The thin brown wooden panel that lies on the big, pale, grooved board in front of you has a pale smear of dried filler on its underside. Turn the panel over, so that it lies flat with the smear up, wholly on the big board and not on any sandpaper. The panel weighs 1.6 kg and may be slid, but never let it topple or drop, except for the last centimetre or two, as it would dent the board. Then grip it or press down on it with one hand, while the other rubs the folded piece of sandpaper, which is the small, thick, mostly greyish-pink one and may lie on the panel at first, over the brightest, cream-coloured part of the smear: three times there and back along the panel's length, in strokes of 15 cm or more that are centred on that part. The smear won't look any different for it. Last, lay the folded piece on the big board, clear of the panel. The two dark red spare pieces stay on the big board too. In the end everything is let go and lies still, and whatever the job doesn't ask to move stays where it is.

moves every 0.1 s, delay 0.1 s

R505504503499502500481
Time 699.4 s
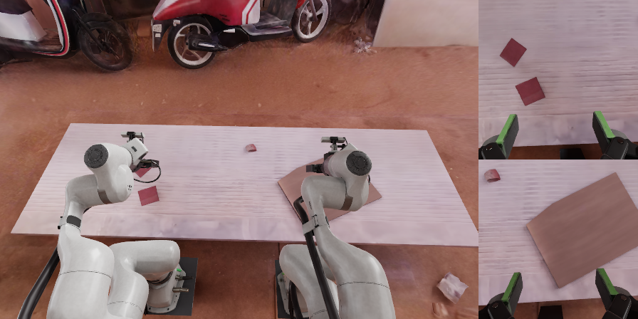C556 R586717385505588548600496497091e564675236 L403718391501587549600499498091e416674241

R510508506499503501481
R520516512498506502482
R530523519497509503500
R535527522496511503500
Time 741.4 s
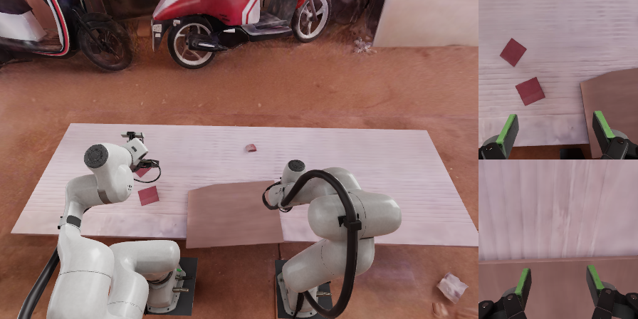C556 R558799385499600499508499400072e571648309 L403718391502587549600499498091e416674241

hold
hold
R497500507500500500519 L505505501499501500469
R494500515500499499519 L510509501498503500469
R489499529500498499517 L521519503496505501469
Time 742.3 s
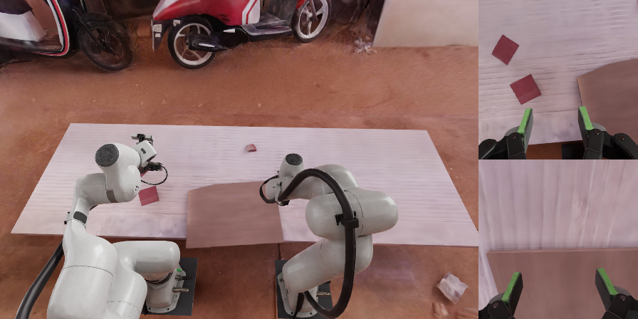C556 R555795394499600502508502400091e569648311 L410724391502590544600502491060e414672243

R480513554498494499500 L541536510492510500500
R479514554498493498500 L541536510492510500500
R479513554498493498500 L541537509492510500500
R478512554498494499500 L541536508492510500500
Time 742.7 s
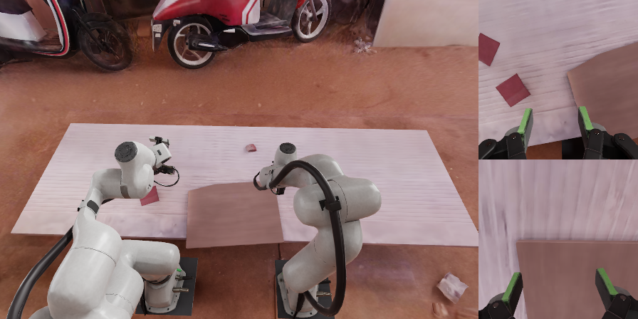C556 R550794407499600502512502401091e563651320 L421733393504593537598503481060e411666250

R477512554498494500500 L541536508492510500500
R477512555498494500500 L541536508491510500500
R478513554498493500500 L541535508491510500500
R478514554498493500500 L541535509491510500500
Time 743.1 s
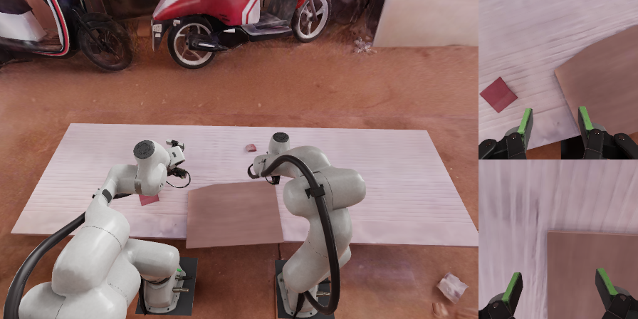C556 R545793420500600501515501401091e558654329 L431743394506595529596504471060e409660259

R478514555498493500500 L541534510491510500500
R479515554498494500500 L541533510491510500500
R479515555498494500500 L541534510491511500500
R478515556498494500500 L542534511491511501500
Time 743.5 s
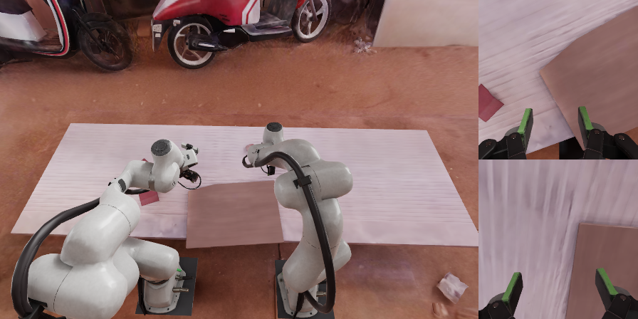C556 R540792434501600501519501402091e553659337 L442753395506597521592503462060e409653272

R477516555498493501500 L541534510491511501500
R476516555498493501500 L542534510491510500500
R475517555498493501500 L542535510490510500500
R475518555498493502500 L541535510491510500500
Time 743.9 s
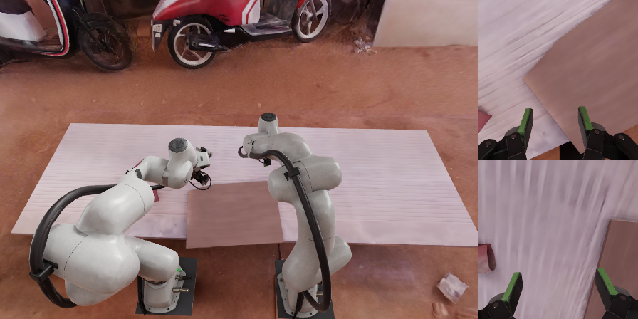C556 R535791447502600501523500403091e550665345 L453762396505599513588502452060e413649286

R474518555498493502500 L541535510491510500500
R474519556499493502500 L542536510491510500500
R474519555499493502500 L541535510491510500500
R472523555499492502500 L541536510491510500500
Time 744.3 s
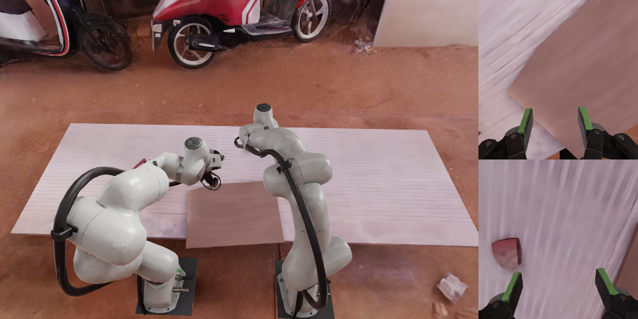C556 R531790461502600501526500403091e547674354 L463772398504600505582500443060e418647302

R471526554498492502500 L542536510491510500500
R471529553498492502500 L541536509491510500500
R474541545498493502500 L540536508491510500500
R477550536499493502500 L537533508491509500500
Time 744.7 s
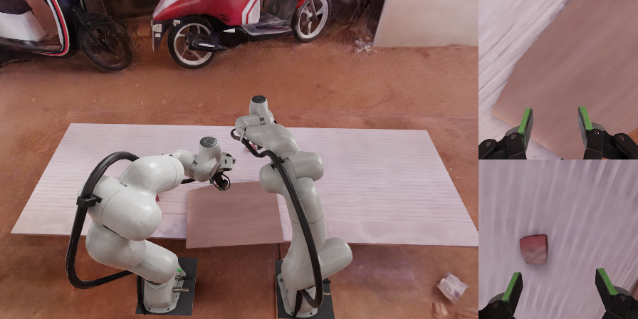C556 R527790474503600501528500404091e545685362 L474781400502600497576496436060e425649316

R480555527499494503500 L532529507492508501500
R482552519499494503500 L526524506493507501500
R483541513498494503500 L517516504495505501500
R484535509499494503500 L511511502496504501500
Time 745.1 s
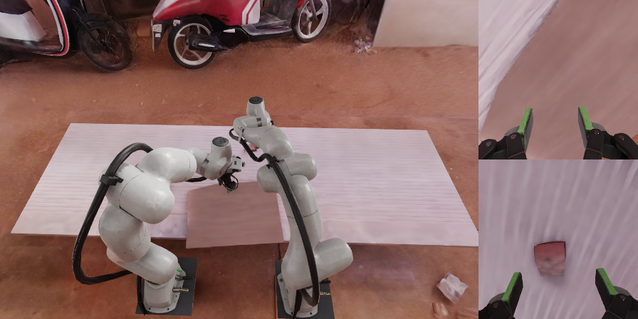C556 R525800481503600501530500404091e544696368 L483790401502600491572492431060e430653328

R485532506499495503500 L507508501497503501500
R486531503499495503500 L505506500497503501500
R486531502499495503500 L505505500497503501500
R486532503499495504500 L504506499497503501500
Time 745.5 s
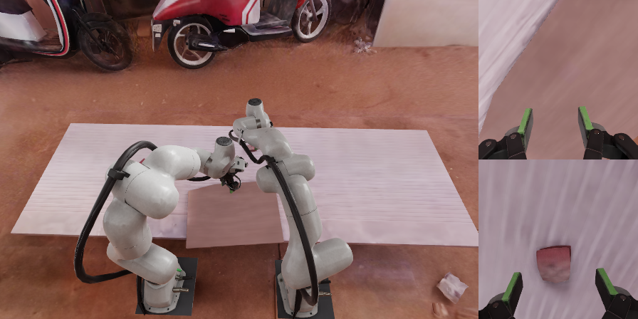C556 R525803482504600500530499405091e544701370 L486792402501599489570491430060e432655332

R486532503499495504500 L505506499498503501500
R487530504499495504500 L504506499498502501500
R487529504500495503500 L502505499
R486529504500495503500 L501504499
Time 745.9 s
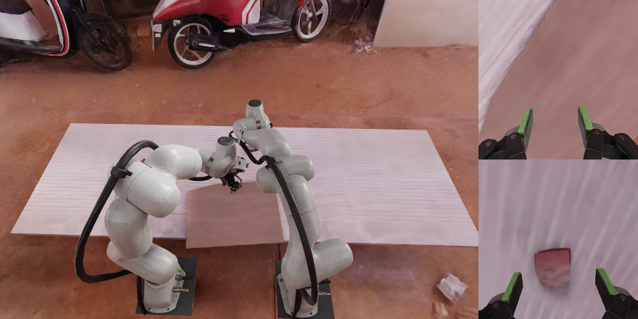C556 R525806482503600499530498405091e544702371 L487793402501599488570490429060e433655333

R486527504500495503500 L500503499
R486525504500495503500 L500502499
R486524504500495503500 L500502499
R486523503500495503500 L500502499
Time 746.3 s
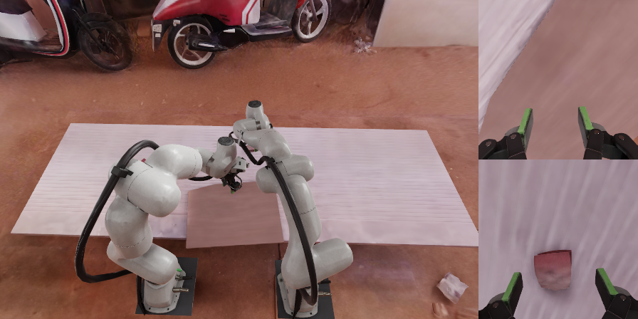C556 R525807482504600499530498405091e544703371 L487793402501599487569490429060e433655333

R487523503500495503500 L500502499
R487523503500495503500 L499502499
R487523503500495503500
R487523503500495503500
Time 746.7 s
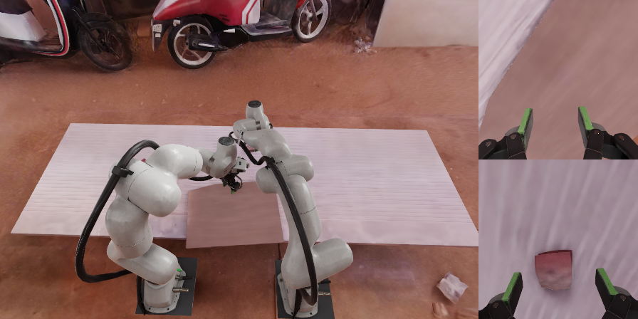C556 R524807482504600499530498405091e544703371 L488793402501599487569490429060e433656334

R487523503500495503500
R487523503500495503500
R489522502500496503500
R493518501500497501500
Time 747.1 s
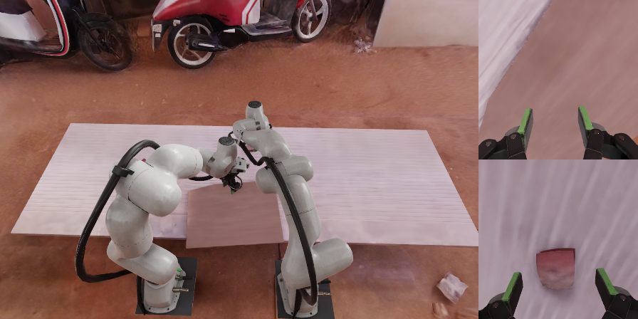C556 R523809483501600500532499405091e544705372 L488793402500599486569490428060e434656334

R496512500
R497505500
R498502499
R498501498
